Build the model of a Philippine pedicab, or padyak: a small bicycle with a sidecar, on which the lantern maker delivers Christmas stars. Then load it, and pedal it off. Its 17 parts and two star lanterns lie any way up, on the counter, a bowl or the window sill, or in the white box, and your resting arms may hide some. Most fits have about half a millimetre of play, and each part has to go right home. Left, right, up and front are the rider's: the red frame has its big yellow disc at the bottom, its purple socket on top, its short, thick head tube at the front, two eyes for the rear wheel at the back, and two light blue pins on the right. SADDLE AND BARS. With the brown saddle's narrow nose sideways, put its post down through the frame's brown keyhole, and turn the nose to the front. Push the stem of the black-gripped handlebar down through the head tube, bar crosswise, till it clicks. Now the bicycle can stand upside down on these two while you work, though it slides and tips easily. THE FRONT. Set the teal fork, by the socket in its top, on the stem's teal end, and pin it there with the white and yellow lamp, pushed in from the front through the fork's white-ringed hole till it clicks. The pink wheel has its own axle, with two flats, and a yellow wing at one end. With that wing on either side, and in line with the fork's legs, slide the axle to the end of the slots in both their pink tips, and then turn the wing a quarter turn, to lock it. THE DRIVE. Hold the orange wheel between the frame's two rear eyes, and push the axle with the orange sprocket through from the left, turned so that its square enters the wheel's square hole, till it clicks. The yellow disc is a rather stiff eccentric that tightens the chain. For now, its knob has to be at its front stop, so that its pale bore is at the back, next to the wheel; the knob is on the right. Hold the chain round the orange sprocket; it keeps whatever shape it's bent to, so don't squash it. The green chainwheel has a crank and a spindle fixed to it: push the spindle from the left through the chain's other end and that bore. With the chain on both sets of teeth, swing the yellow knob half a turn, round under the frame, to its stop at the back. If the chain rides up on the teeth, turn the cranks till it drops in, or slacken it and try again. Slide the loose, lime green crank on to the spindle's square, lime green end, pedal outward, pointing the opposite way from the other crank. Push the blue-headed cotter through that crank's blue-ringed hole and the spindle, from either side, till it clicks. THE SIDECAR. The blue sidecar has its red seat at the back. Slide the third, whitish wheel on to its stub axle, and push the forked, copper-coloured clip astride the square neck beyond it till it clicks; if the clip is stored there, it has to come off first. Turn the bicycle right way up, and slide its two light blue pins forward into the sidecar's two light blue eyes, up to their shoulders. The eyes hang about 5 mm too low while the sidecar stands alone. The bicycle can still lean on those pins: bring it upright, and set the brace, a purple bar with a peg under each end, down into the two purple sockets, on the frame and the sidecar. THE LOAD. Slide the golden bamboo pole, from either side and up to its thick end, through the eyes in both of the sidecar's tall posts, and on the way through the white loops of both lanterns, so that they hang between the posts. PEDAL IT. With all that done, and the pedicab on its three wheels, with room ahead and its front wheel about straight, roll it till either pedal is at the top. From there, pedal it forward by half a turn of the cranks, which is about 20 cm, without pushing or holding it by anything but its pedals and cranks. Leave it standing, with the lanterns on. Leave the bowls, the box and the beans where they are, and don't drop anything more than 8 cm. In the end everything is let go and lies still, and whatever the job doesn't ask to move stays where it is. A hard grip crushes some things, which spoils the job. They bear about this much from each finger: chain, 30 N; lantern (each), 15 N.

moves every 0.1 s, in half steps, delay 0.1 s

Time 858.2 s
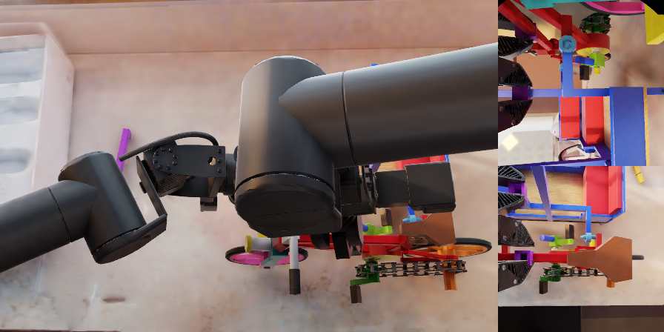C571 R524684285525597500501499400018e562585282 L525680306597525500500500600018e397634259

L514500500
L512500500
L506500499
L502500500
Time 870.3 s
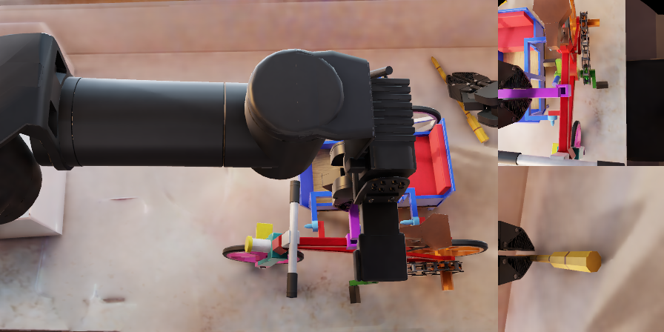C571 R577725365471571565408499460007e599616265 L523677296501600501400501500012e438602286

hold
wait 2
L502502498500500502490
L501502496497500506490
L501502496497500506490
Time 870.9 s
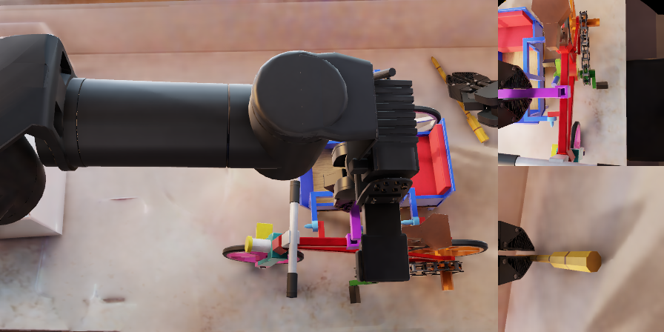C571 R577725365471571565408499460007e599616265 L524678296500600501400500500012e439602286

hold
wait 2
L498500498
L499500496
L499502496
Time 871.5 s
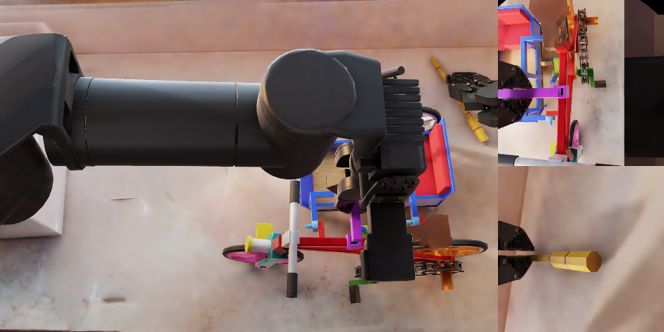C571 R577725365471571565408499460007e599616265 L524678296499600500400499500012e440602286

L498504498
L500506500
L500508500
L500508502
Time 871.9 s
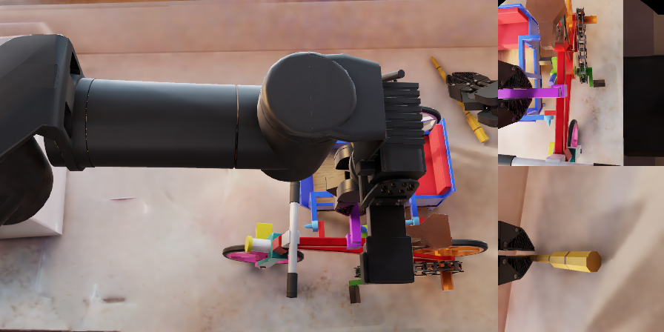C571 R577725365471571565408499460007e599616265 L523679295498600500400498500012e440602286

L500508502
L501506504
L501504506
L501506504
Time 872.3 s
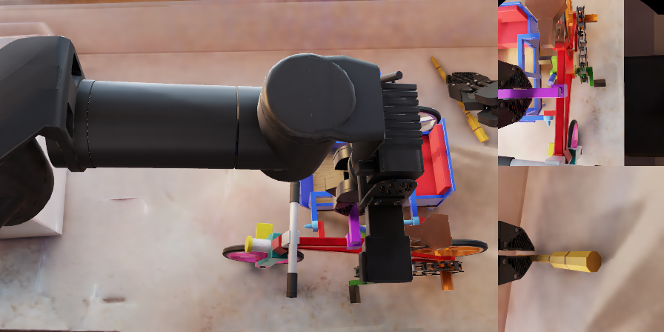C571 R577725365471571565408499460007e599616265 L523680296498600500400498500012e440603286

L502508502
L500508500
L500508500
L500510500
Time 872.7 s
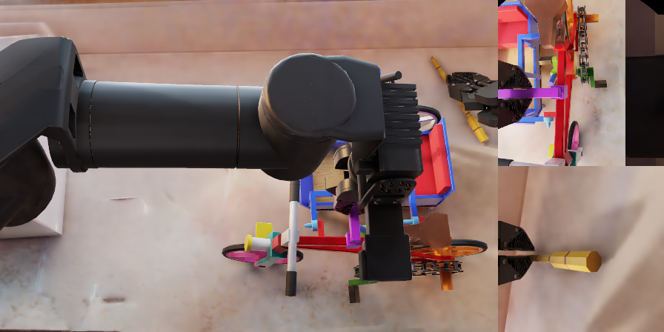C571 R577725365471571565408499460007e599616265 L524681296499600500400499500012e441603286

L500510500
L500506500
hold
hold
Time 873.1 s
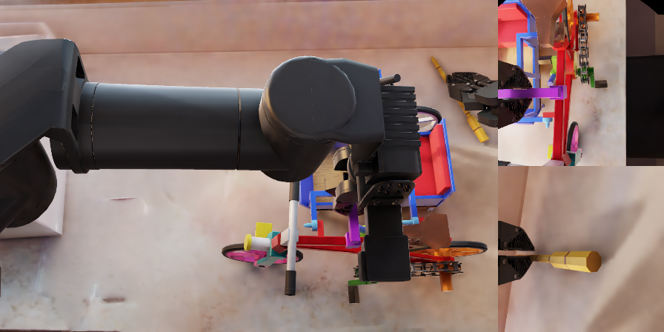C571 R577725365471571565408499460007e599616265 L523682296498600500400498500012e441604286

hold
L500504500
L500506500
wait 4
L500502500500500500514
L500502500500500500512
